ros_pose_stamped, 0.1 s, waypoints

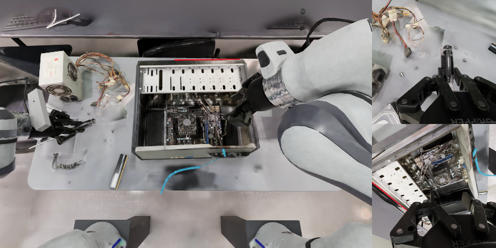R 396 -112 293, 15 34 -93, -92 39 0, 61. L 408 421 69, 26 -55 -79, -89 -46 2, 28. Camera 169 20 797, 33 -1 -94, 1 -100 1
right_pose: {position: {x: 0.3963, y: -0.1122, z: 0.2935}, orientation: {x: -0.540, y: 0.819, z: 0.103, w: 0.161}}
right_gripper: {position: 0.0606}
left_pose: {position: {x: 0.4079, y: 0.4214, z: 0.0695}, orientation: {x: 0.810, y: -0.491, z: 0.269, w: 0.174}}
left_gripper: {position: 0.0278}

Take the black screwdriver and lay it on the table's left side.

right_pose: {position: {x: 0.3959, y: -0.1121, z: 0.2940}, orientation: {x: -0.537, y: 0.821, z: 0.104, w: 0.160}}
right_gripper: {position: 0.0605}
left_pose: {position: {x: 0.4135, y: 0.4259, z: 0.0437}, orientation: {x: 0.801, y: -0.502, z: 0.275, w: 0.174}}
left_gripper: {position: 0.0000}
